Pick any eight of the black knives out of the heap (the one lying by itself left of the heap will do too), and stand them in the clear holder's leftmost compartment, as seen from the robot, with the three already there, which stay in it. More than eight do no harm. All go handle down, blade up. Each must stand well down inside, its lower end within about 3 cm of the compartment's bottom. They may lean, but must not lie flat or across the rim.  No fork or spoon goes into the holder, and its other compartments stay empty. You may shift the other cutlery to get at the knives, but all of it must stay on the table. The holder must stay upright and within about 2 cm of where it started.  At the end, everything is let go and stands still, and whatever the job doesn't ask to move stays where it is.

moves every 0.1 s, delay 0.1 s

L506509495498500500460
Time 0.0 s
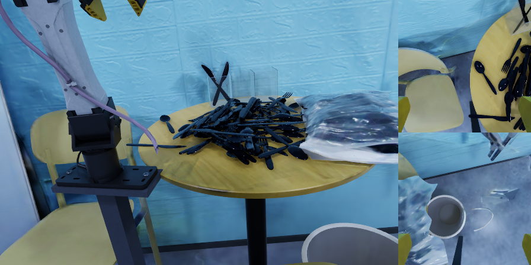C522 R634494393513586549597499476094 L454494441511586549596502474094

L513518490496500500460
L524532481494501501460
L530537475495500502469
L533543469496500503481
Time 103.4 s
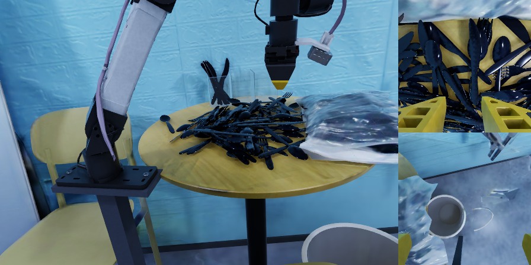C522 R634494393513586549597499476094 L541542405497600505471504404030

L503501492494498498500
L503501493495499498500
L502501494495499499500
L502501494495499499500
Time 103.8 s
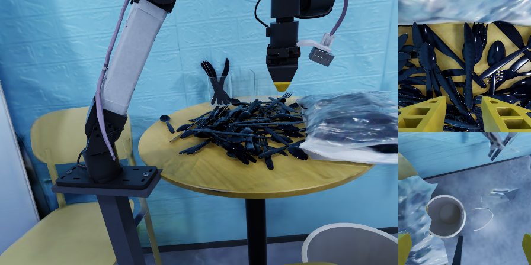C522 R634494393513586549597499476094 L541542404498600504472503404030

L502501494496500499500
L502501495496500499500
L502501495496500499500
L502500495496500499500
L502500495496500499500
L502501495496500499500
L502501495496500499500
L502500495496500499500
L502500495496500499500
L505512494495500498500
L509523493494500497500
L509536491493501497500
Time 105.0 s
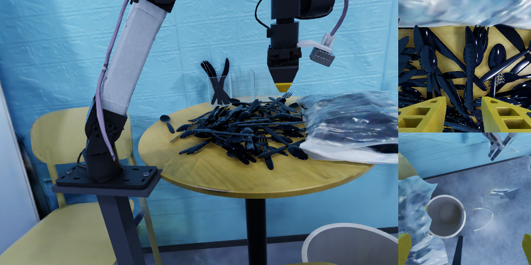C522 R634494393513586549597499476094 L543545404501600504472504404030

L507544489492501498500
L503542489493501500500
L500537490493501501500
L500531491494501501500
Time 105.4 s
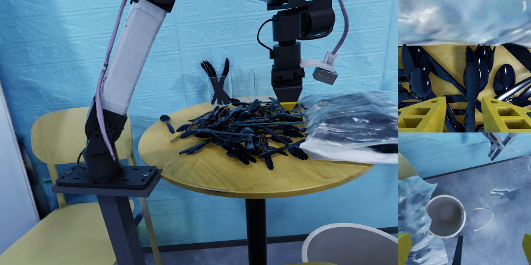C522 R634494393513586549597499476094 L545555404505600503472504404030

L499528492494501502500
L499525492494500503500
L499523492494500503500
L499522492494501503500
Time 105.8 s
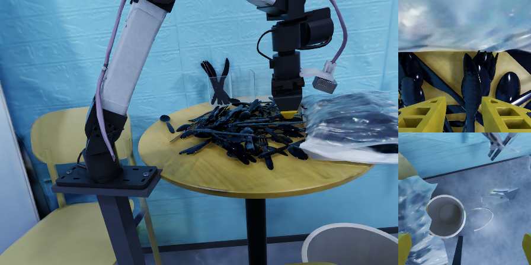C522 R634494393513586549597499476094 L545559404506600503472504404030

L498521492494501503500
L499519492494501503500
L499518492494501503500
L499517492494501503500
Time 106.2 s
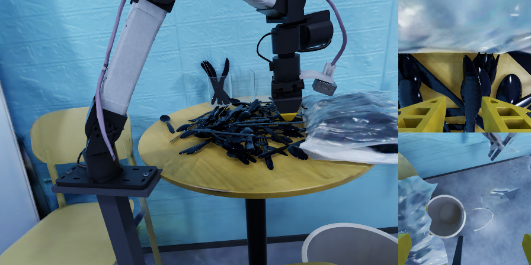C522 R634494393513586549597499476094 L545560403506600503472504404030

L499517492494501503500
L499517493494500503500
L499517493494500503500
L499517493494501503500
L499517493494501503500
L499517493494501503500
L499517493494500503500
L499517493494500503500
L499517493494501503500
L499517493494501503500
L499517493494501503500
L499517493495500503500
L499517493495500503500
L499517493495501503500
L499516493495501503500
L499516494495501503500
L499516494495501503500
L499516494495501503500
L499516494494500503500
L499516494495500503500
L499515494495500503500
L499514495496500503500
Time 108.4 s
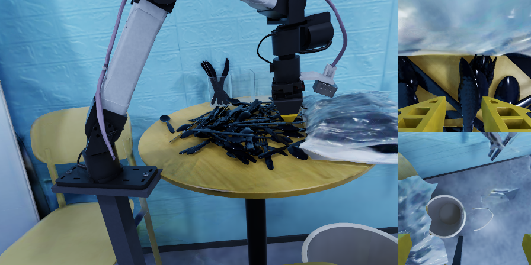C522 R634494393513586549597499476094 L545560403506600501472503404030

L499514495496501503500
L499514495496501503500
L499513495496500503500
L499513495496500503500
L499513495496500503500
L499513495496501503500
L499513495496501503500
L499513495496501503500
L499513495496500503500
L499513495496500503500
L499510496496500502500
L500507497497500501500
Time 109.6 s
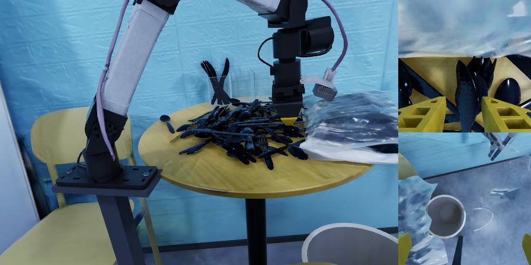C522 R634494393513586549597499476094 L545562402504600500472501404030

L500506497497500501500
L500506497
L500506498
L500506498
L500506498
L500506498
L500506498
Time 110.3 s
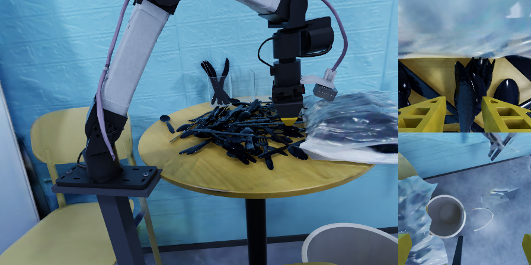C522 R634494393513586549597499476094 L545562402504600499472501404030

L500505498
L500502499
hold
hold
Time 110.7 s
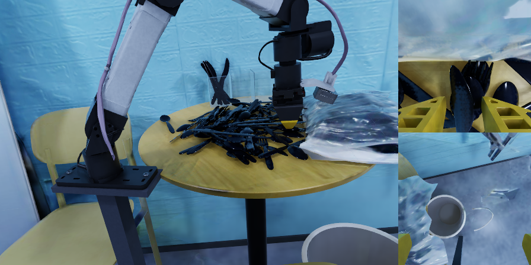C522 R634494393513586549597499476094 L545564401503600498472499404030

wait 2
L501498501
L501498501500500500495
L502497502500500500495
L502497502500500499494
L504497502501500499494
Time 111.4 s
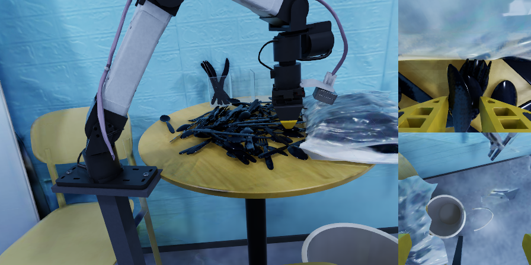C522 R634494393513586549597499476094 L544564401502600497472498404024

L504497502501500499494
L503497502501500499494
L503497502501500499494
L502498502501500499494
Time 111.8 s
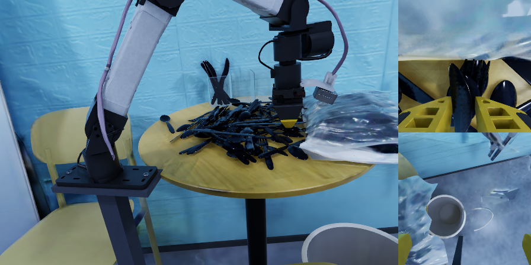C522 R634494393513586549597499476094 L544564401502600497472498404017

L502498502501500499494
L501498502501500499495
L501499502501500499495
L501499502501500499495
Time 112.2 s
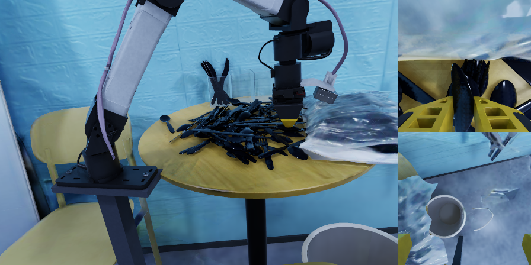C522 R634494393513586549597499476094 L544564401502600497472498404015

L501494502501500499507
L501489502
L502477502
L503465502
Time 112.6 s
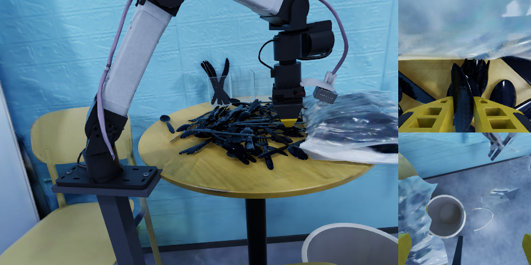C522 R634494393513586549597499476094 L543563401500600496472497404015

L508455504502500496500
L509449504502500495500
L509451505502500494500
L508456504503500494500
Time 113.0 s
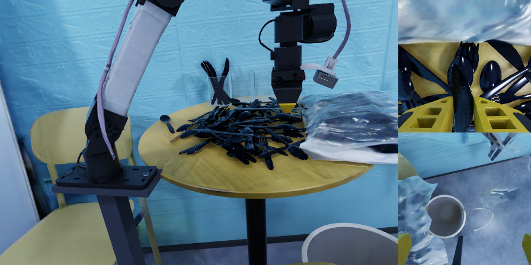C522 R634494393513586549597499476094 L544550401499600496472496404015

L506473503502500495500
L506487503502500495500
L504492503502500496500
L502492502502500496500
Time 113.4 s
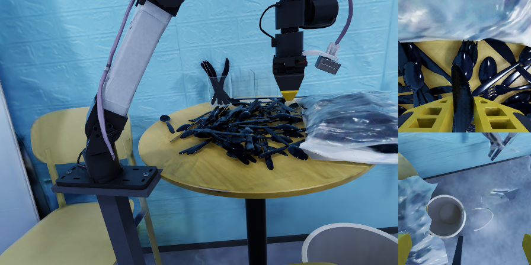C522 R634494393513586549597499476094 L544548401500600496472496404015

L502492503502500496500
L501492502501500497500
L499492501
L499492501
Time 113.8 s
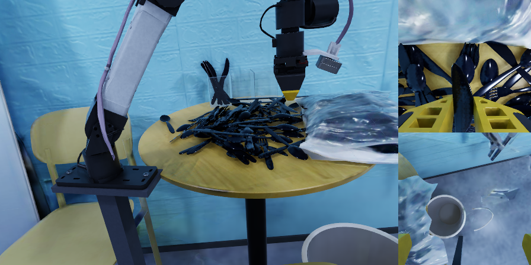C522 R634494393513586549597499476094 L545548401501600497472497404015

L499492501
L499492501
L499492501
L499492501
L499492500
L500492500
L499492500
L498485511504496496500
L497478521506492494500
L495471543512482487500
L493465564517474481500
L487459575520467477500
L483458576521464476500
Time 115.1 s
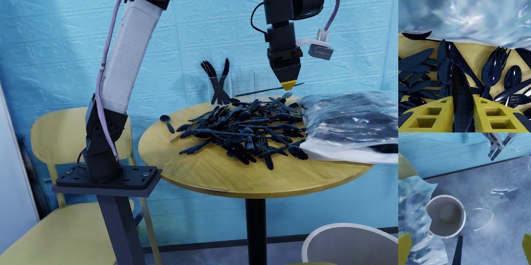C522 R634494393513586549597499476094 L547540420524596514499515401015

L479458572521464475500
L477457569520464475500
L472455567519464474500
L469454567519464473500
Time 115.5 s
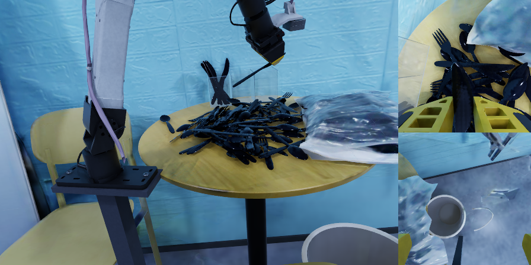C522 R634494393513586549597499476094 L545530440541582541534528410015

L463454564518464472500
L460455563517464471500
L454460560516465472500
L450464558515466472500
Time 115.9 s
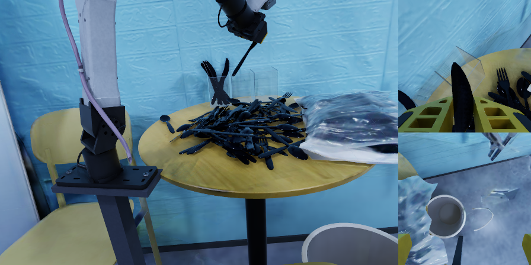C522 R634494393513586549597499476094 L538516465545551573574523437015

L449473550513469475500
L451478543511472478500
L456486533509477482500
L461490527507481485500
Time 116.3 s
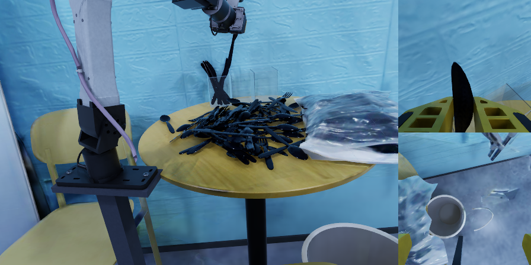C522 R634494393513586549597499476094 L528511479536533587590511458015

L465501521505484489500
L469509518504486491500
L477525509502489495500
L483539501499492498500
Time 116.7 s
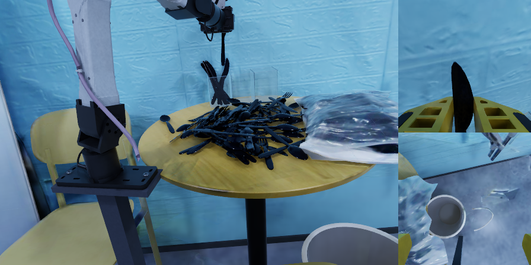C522 R634494393513586549597499476094 L520511484529521593595501470015

L487549496497494501500
L489550494497495502500
L490546493498496501500
L491543493499496501500
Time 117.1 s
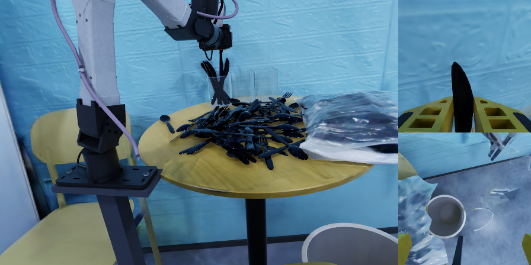C522 R634494393513586549597499476094 L518524483528523593596501471015

L492538494499496502500
L493534494498496502500
L495523495498497502500
L495513497499497501500
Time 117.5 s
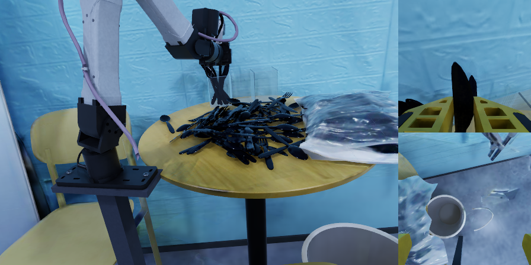C522 R634494393513586549597499476094 L517534481527524593596501472015

L496506499500497500500
L497505499500497500500
L496506499500497500500
L496506499500497501500
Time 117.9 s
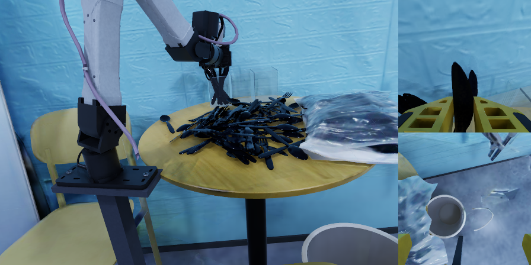C522 R634494393513586549597499476094 L517534481527523593596501472015

L496506499500497501500
L496507499499497501500
L496507499499497501500
L496506499499497501500
L496506499499497501500
L496506499499497501500
L496506499499497501500
L496506499499497501516
L496506499500497501516
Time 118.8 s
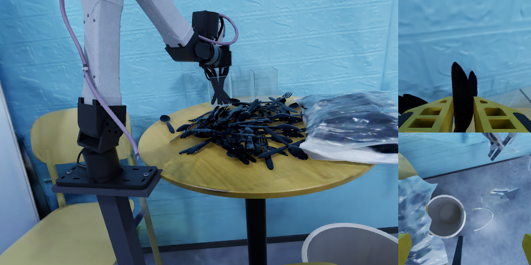C522 R634494393513586549597499476094 L517534481526523594596501473021

L497506499500497501509
L498506499
L499503499
L499502499
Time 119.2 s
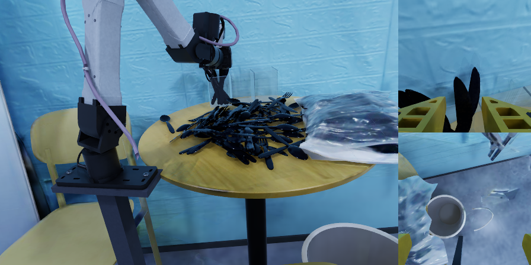C522 R634494393513586549597499476094 L516535481525524594597502474030

L498498489498502503500
L497494479497504507500
L499493465493513517500
L503484458494522523500
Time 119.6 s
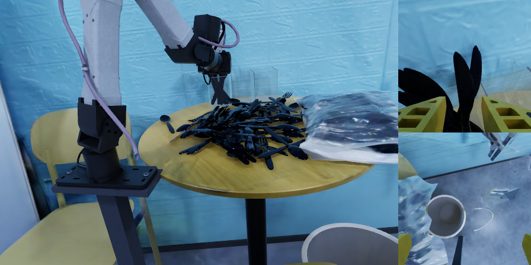C522 R634494393513586549597499476094 L514540473525539589594513468030

L506485452493531527500
L509493448492538530500
L509499444492543529500
L508499441492546527500
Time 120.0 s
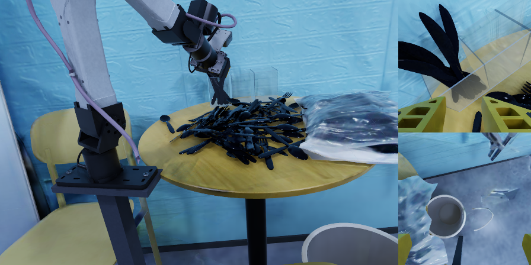C522 R634494393513586549597499476094 L511542458533561572574531440030

L506495438492548523500
L506491437492550520500
L505485437493551514500
L506478439493551509500
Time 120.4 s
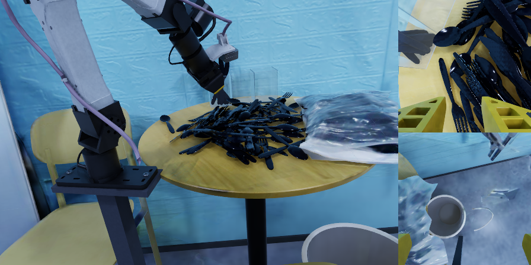C522 R634494393513586549597499476094 L504548432536587534523528407030

L504473438493551504500
L503473437491551501500
L502474441491547498500
L502475446490543495500
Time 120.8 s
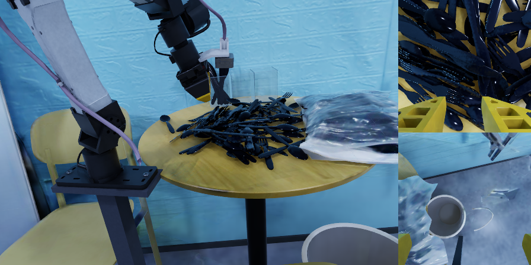C522 R634494393513586549597499476094 L498546412533594503481510402030

L503477456492536492500
L504479463493531491500
L506482475495523490500
L508485483497517490500
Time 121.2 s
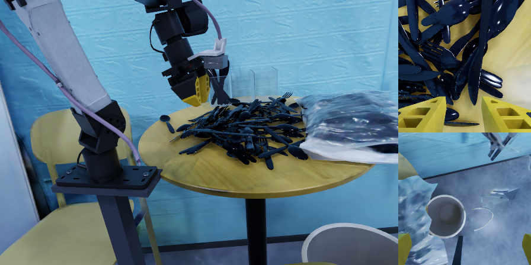C522 R634494393513586549597499476094 L494544399530593480453496412030

L509486492500511491500
L509487496500507492500
L509488498501504493500
L508488499501503493500
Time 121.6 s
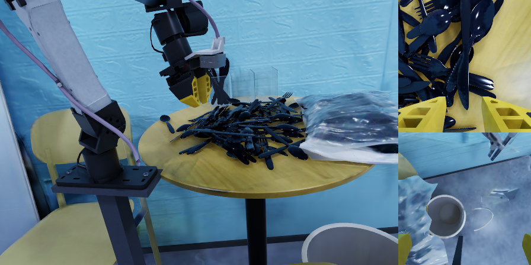C522 R634494393513586549597499476094 L495544398530592477447496416030

L508488499501503493500
L508488499501503494500
L508488499501502494500
L508488499501502494500
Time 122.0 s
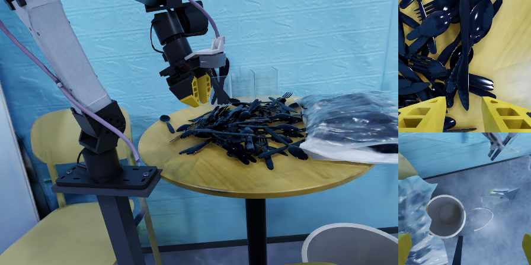C522 R634494393513586549597499476094 L495544398531592477446497416030

L507488499501502494500
L507488499501502494500
L508488499501502494500
L508488500501502494500
L507488500501502494500
L507488500501502494500
L508488500501502494500
L504499501501502493500
L501509503500502492500
L495523501499502492500
L490531500498502493500
L494527498498502494500
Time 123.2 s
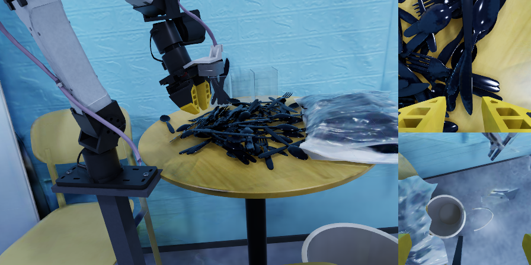C522 R634494393513586549597499476094 L493553399534591477446499416030

L498522497499503495500
L502516496499502495500
L502513496498502496500
L502509497498501497500
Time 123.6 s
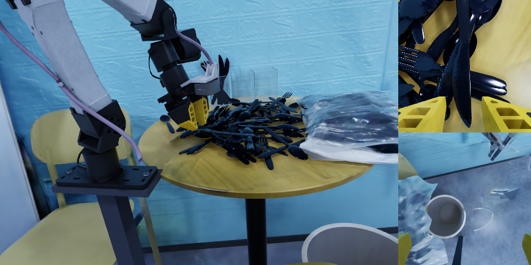C522 R634494393513586549597499476094 L492558399535591477444501417030

L503508498498501497500
L503504498498501496500
L502501498498501496500
L503499498498501496500
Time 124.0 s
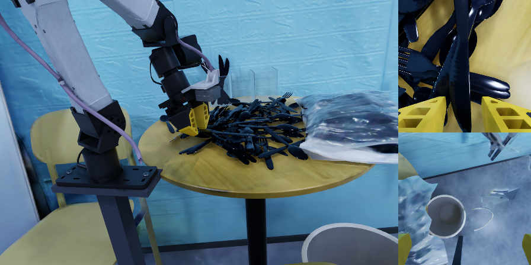C522 R634494393513586549597499476094 L492561398535591476444500417030

L503498499499500496500
L503498498499500496500
L503498498498500496500
L503498499499500496500
L504498499499500496500
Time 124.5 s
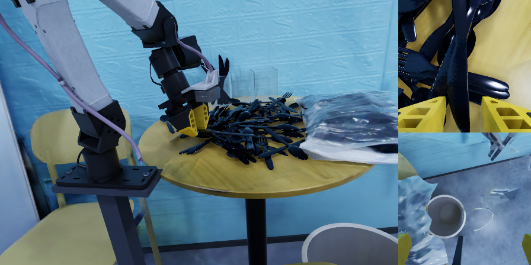C522 R634494393513586549597499476094 L492561398535591476444500417030

L503498499499500496500
L503498499499500496500
L503498499498500496500
L503497499499500496500
L503497499499500496500
L503497499499500496500
L503497499499500496500
L503497499499500496500
L503498499499501497500
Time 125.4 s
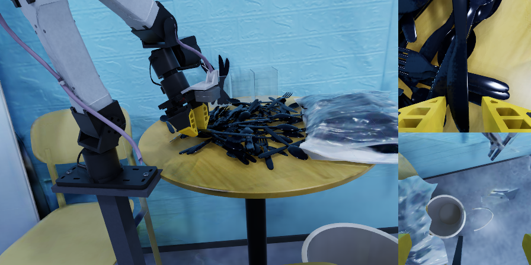C522 R634494393513586549597499476094 L492561398536590476444500417030

L503498499
L502498500
L501498500
L501498501
